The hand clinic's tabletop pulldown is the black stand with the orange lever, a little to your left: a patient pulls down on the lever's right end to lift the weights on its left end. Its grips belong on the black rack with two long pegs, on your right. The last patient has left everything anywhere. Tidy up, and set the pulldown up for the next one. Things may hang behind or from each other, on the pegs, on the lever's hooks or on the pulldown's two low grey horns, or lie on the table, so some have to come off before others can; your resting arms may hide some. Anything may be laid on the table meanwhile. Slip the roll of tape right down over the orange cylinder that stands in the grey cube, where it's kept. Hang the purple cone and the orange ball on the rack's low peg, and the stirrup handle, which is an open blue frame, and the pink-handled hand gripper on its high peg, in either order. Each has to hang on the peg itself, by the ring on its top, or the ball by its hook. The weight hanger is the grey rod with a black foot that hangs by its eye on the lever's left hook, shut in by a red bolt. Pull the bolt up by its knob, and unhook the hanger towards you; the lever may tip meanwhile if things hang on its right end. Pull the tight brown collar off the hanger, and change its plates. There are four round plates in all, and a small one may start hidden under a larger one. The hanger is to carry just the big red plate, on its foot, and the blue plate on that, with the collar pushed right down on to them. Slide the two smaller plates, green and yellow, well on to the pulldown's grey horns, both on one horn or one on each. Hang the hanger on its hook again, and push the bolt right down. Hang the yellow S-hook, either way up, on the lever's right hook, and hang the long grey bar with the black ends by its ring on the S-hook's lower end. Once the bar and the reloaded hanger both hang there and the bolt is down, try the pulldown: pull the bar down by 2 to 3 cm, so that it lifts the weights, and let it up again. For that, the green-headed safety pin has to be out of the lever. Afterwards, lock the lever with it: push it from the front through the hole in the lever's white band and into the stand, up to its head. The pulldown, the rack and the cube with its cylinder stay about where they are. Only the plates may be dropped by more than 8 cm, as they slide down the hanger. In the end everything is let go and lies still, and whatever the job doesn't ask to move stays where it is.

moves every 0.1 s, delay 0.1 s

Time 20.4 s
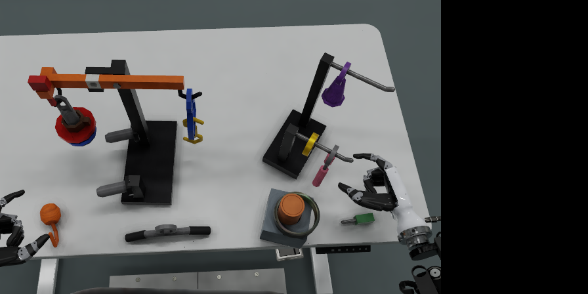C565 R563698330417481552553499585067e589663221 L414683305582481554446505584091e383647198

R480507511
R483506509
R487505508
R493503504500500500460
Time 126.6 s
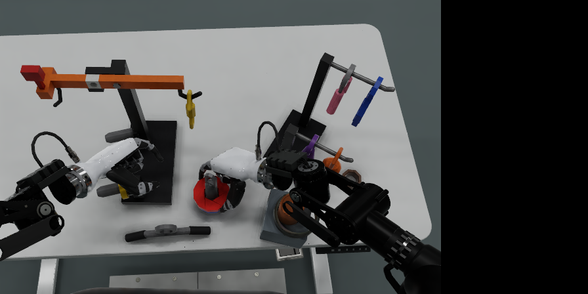C565 R495714325433561458445498584077e578655271 L470689328590542491503514599047e389616272

R501473501
R500469503
R500468503
R500468502
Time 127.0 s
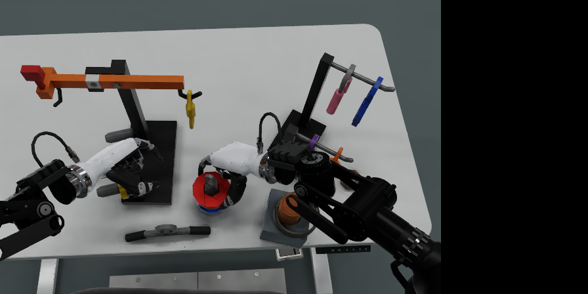C565 R495705324433561457445499584077e580652272 L470689328590542491503514599047e389616272

R501469502
R501469503
R501469503
R500468502
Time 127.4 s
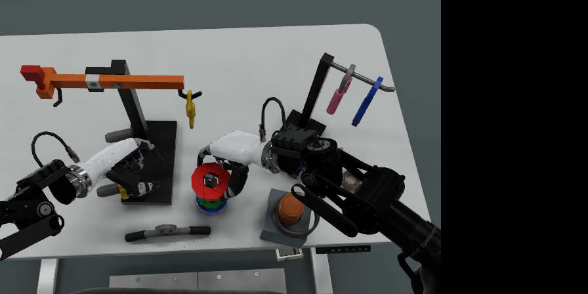C565 R495693324433561457445499584077e582649273 L470689328590542491503514599047e389616272

R500474502
R500480502
R501490502
R501495502e503493502
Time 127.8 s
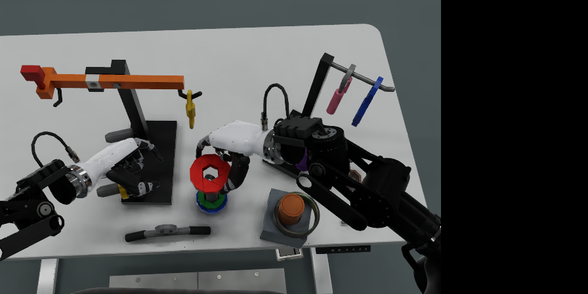C565 R495684324433561458445499584077e582646274 L470689328590542491503514599047e389616272

R501498501e502494501
hold
hold
hold
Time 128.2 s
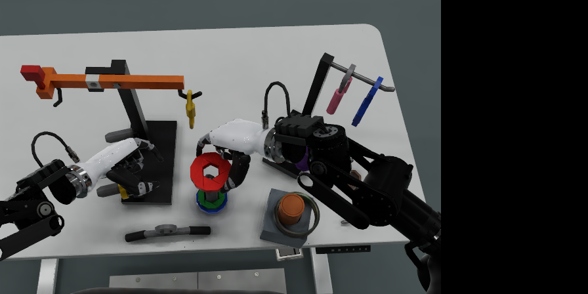C565 R495684325433561458446498584077e584644274 L470689328590542491503514599047e390616272

R511492496 L513504498503506504510
R523486493501500501490 L526508495507511508510
R543487492 L541520495510518511522
R556491491 L547531497510524513519
R556498492 L544538498506522509513
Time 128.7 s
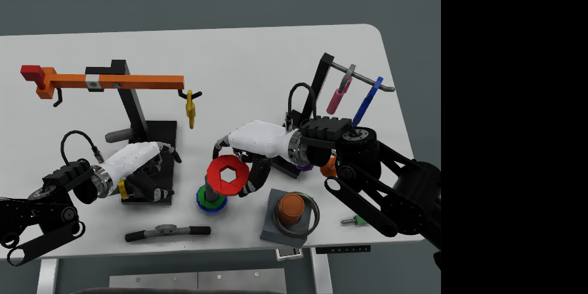C565 R509679320433561458445497583077e592638267 L482697326579557478525503597069e399620278

R549502490e526474470 L536539499503517504505e535532513
R533504490e517480479 L523533497500510502500e523529505
R523504493499501498490 L516524496499505501500
R509502496 L508512498
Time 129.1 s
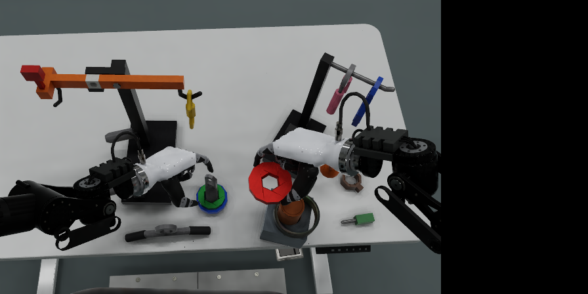C565 R523679317433561458446498584077e601631257 L492709326572561467540502592071e410628282

R503501499 L504505498
hold
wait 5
L501505499
L503509498
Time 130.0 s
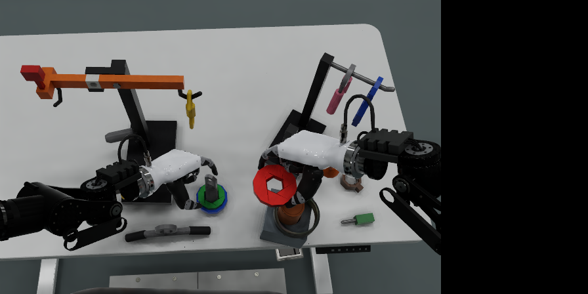C565 R524680316433561458446498584077e601630256 L493711326572561467541502591071e412630283

L504510498
L503508498
L502505499
L502505499
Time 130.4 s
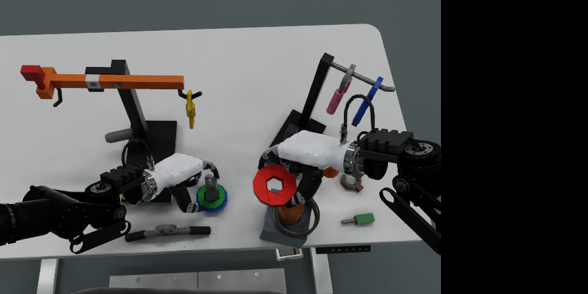C565 R524680316433561458446498584077e601630256 L494714325572561466541502591071e414633282

L502505499
L502505499
L502505499
L502504499
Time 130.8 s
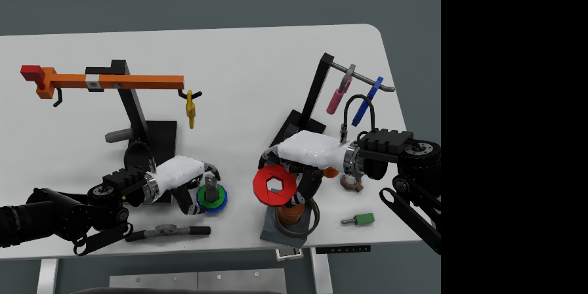C565 R524680316433561458446498584077e601630256 L495716325572561466541502591071e415634282

L502503500500500500460
L501501500500500500460
L500500500500500500460
L500500500500500500460
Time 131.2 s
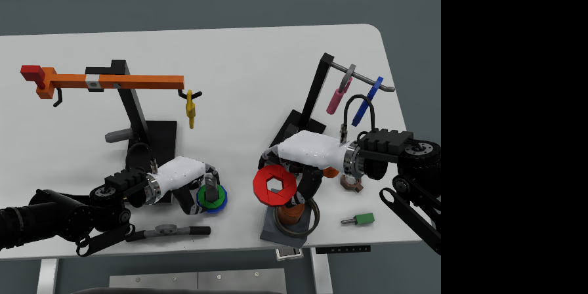C565 R524680316433561458446498584077e601630256 L496717325572561466541502591057e415635282

L500500500500500500460
L500500500500500500460
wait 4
L500491499
L501482498
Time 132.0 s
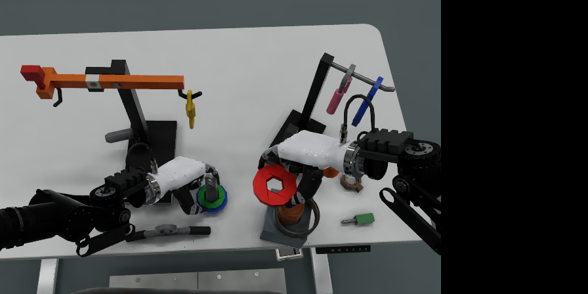C565 R524680316433561458446498584077e601630256 L496716324571561466541503591057e414633282

L500471501
L500465503
L499463504
L499463504
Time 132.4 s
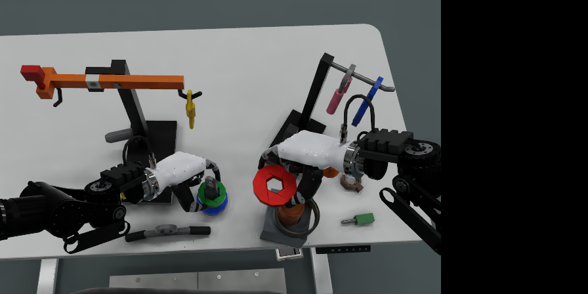C565 R524680316433561458446498584077e601630256 L496706323571561466541503591057e412627283

L499463503
L499463503e487480497
L499464503e487481496
L498466503
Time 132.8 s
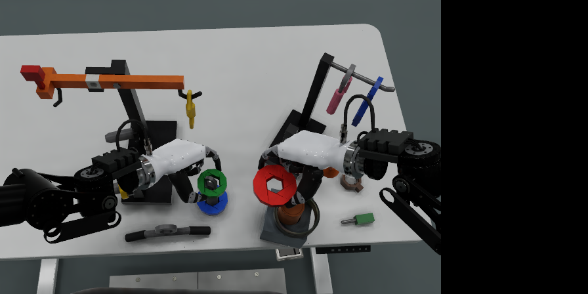C565 R524680316433561458446498584077e601630256 L496691323571561466541503591057e407617283

L499472502
L499478503
L499489502
L500494502
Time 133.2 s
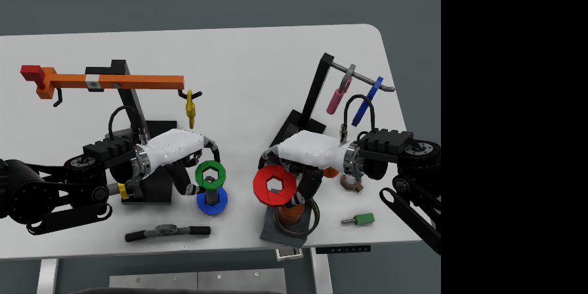C565 R524680316433561458446498584077e601630256 L496683324571561466541502591057e405612282

L500498500
L500498500
L500498501
L500498501
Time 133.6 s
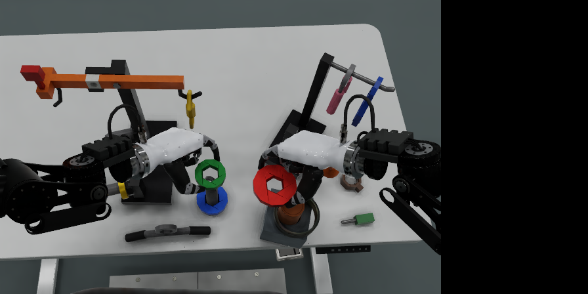C565 R524680316433561458446498584077e601630256 L496683324571561466541502591057e403612281

L500498501
L500498501
L501498501
L501498501
L501498501
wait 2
L489495499494494494490
L479491497487487489490
L463491496480479485490
L455490494476475482490
L449492494473473481490
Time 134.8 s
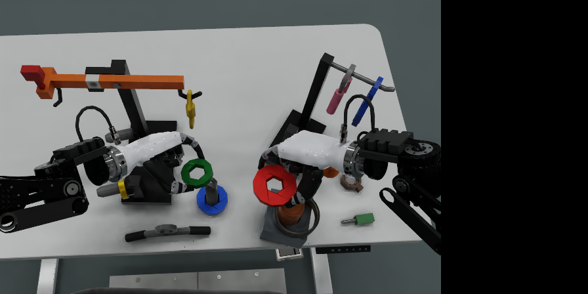C565 R524680316433561458446498584077e601630256 L485677323589536474519522596057e393613274

L448493494473473481490
L447497494473472482490
L446500494473472483490
L446504494474471484490e475502460
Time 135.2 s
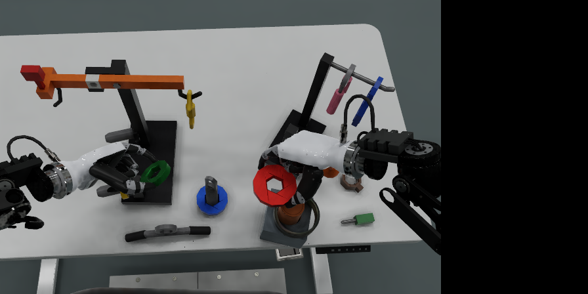C565 R524680316433561458446498584077e601630256 L467675322600508499497553585057e380614262

L446507494474470484490e479502461
L446517491473469485490
L447519492473469486490
L451522495474469486490
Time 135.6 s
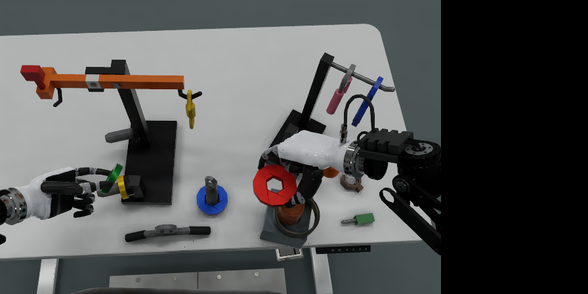C565 R524680316433561458446498584077e601630256 L446679321591493541483583553057e373614249

L454525497476469486490
L464534499475469485490
L473540500475469484490
L491545502477476484490
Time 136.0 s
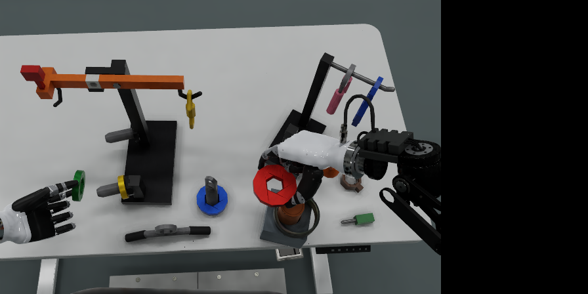C565 R524680316433561458446498584077e601630256 L428690321562498579488599511057e371616244

L503548505480482485490
L509536504486489489490
L509524501491494494490e506523506
L505511501496497497490e503513501
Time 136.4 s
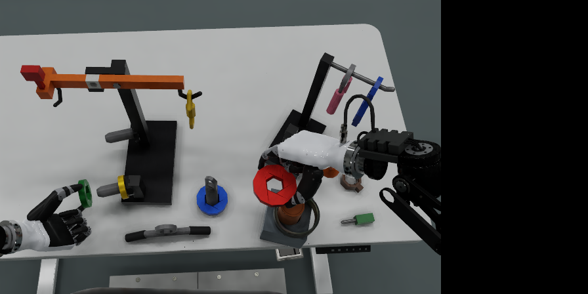C565 R524680316433561458446498584077e601630256 L428706323541511590507599485057e374625248

L502507497
L501502498
hold
hold
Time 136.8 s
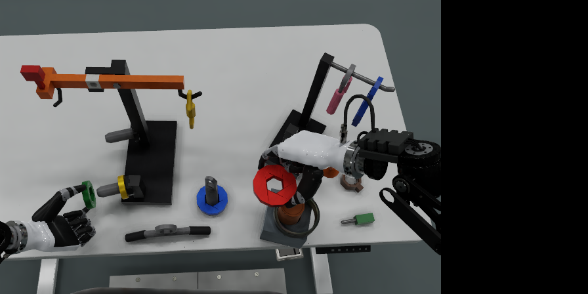C565 R524680316433561458446498584077e601630256 L428708323541512590508598483057e374628249

L506500502
L513500504
L519499505
L521498505
L514499503
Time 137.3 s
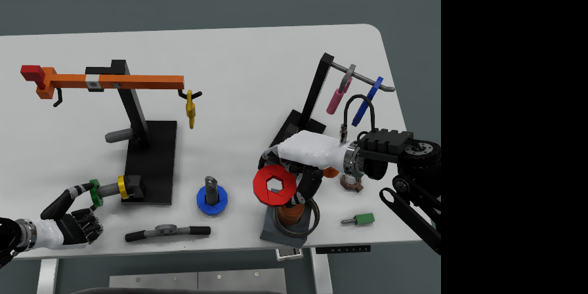C565 R524680316433561458446498584077e601630256 L434709324540512591508598483057e375629251

L512499503
L512500504
L513499504
L511499503
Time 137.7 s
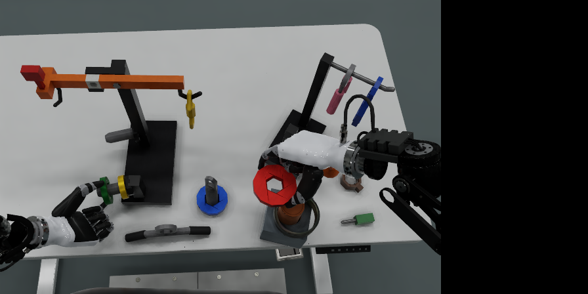C565 R524680316433561458446498584077e601630256 L437709325541512591508598483057e377631252

L507499502
L506500501
L506500502
L507500502
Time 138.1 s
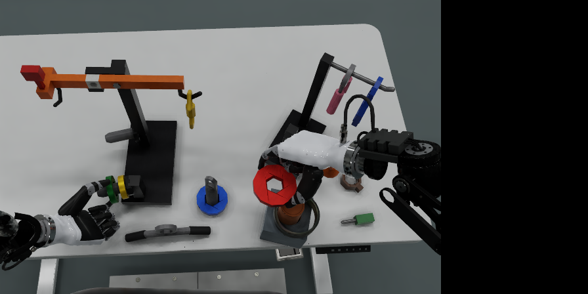C565 R524680316433561458446498584077e601630256 L440709326541512591508598483057e378632254

L507501502
L506501501
L503501500500500500526
L501501500500500500526
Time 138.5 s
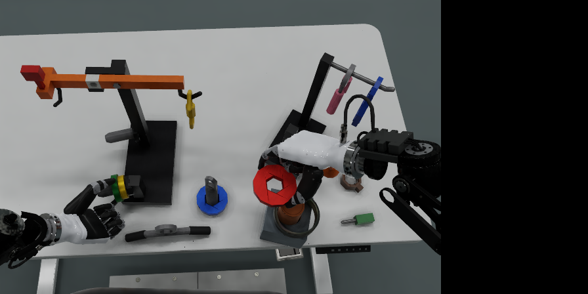C565 R524680316433561458446498584077e601630256 L442709326541512591508598484057e378633254

L500501500500500500520
L500501500500500500505
hold
hold
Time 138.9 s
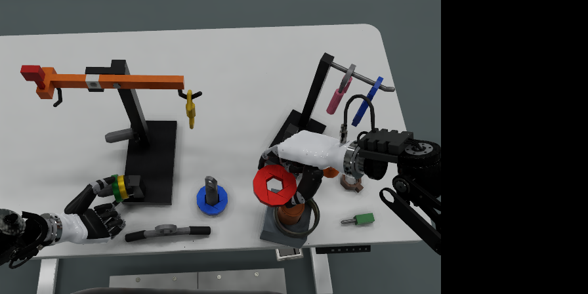C565 R524680316433561458446498584077e601630256 L443709326541512591508598484071e378632254

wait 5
L492499493
L484499487
L487494477504507506500
L495488471509514511500
L511478470515522515505
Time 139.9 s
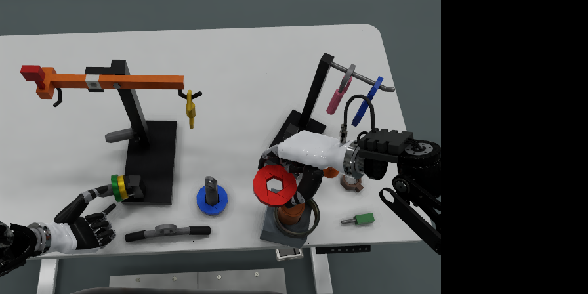C565 R524680316433561458446498584077e601630256 L439707320547510588502599488071e376629251

L521473472519527518505
L527470476521529517505
L527470480521529516500
L527471488522530516500
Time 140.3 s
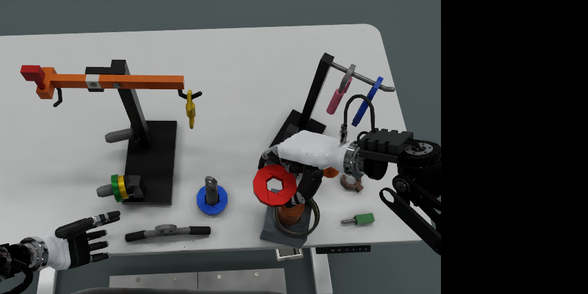C565 R524680316433561458446498584077e601630256 L449697308576503564479596520075e373621249

L527472494523530515500
L527475502524530514505e505493513
L529478507524530513505e508495517
L529484513524530512505
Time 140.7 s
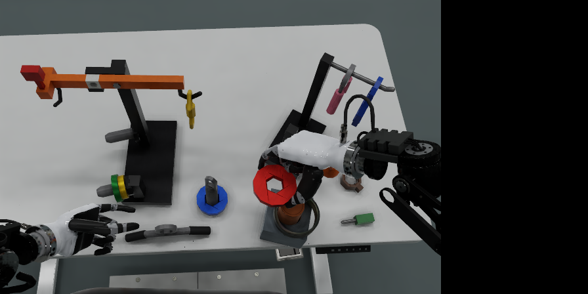C565 R524680316433561458446498584077e601630256 L462685306597507522480574564077e376616255

L529487519524530512500
L529496524525530512505
L530503527526530511505
L532517527526529511505
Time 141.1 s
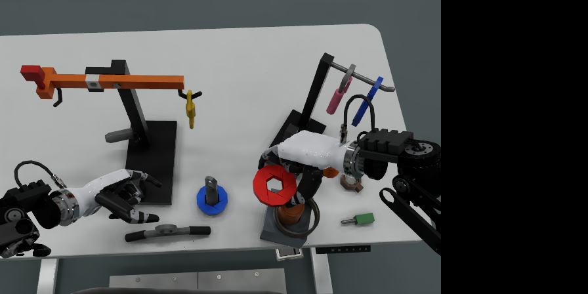C565 R524680316433561458446498584077e601630256 L474684314596523484504543590080e384617266

L533527527526529512500
L535542521523529512500
L535550519522528511500e547536527
L531550511517523509500e544537518
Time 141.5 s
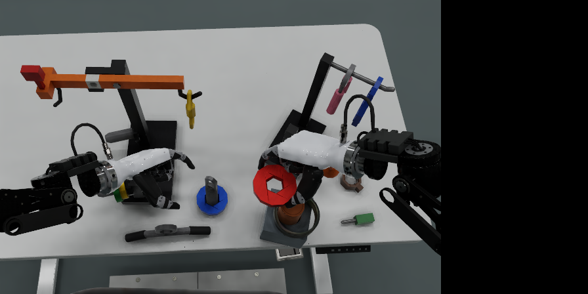C565 R524680316433561458446498584077e601630256 L486699323578550461538512592082e399625277

L526547506513518507500
L519533503509512505500
L514520502506508502500
L507509500503504501500
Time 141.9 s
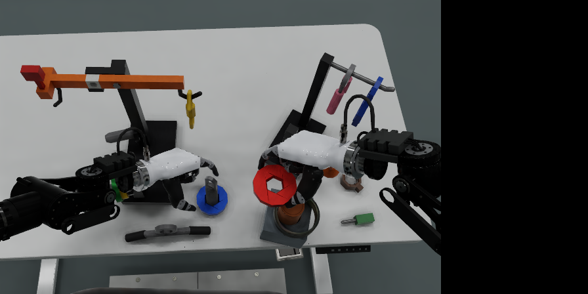C565 R524680316433561458446498584077e601630256 L492712325566560456553503584082e411634281

L503503500
hold
hold
hold
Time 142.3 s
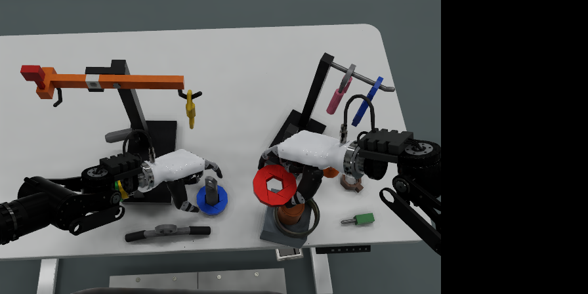C565 R524680316433561458446498584077e601630256 L494714325565561455555502583082e413636281

hold
L502505499
L503509498
L504510496
L503508497
L502506498
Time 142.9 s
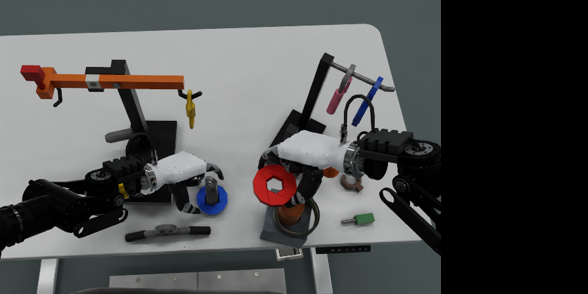C565 R524680316433561458446498584077e601630256 L495716324565562456555502583082e415637281

L502505498
L502505498
L502506497
L502506497
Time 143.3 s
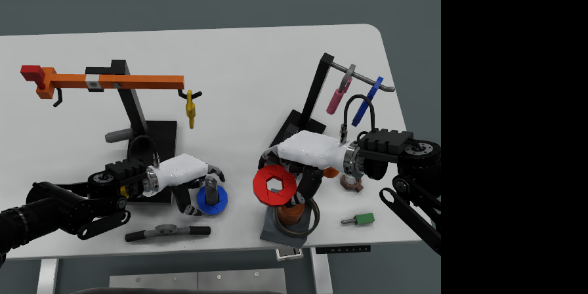C565 R524680316433561458446498584077e601630256 L495718324565562456555502583082e416639281

L502505498
L501503499500500500460
L501501499500500500460
L500501499499500500460
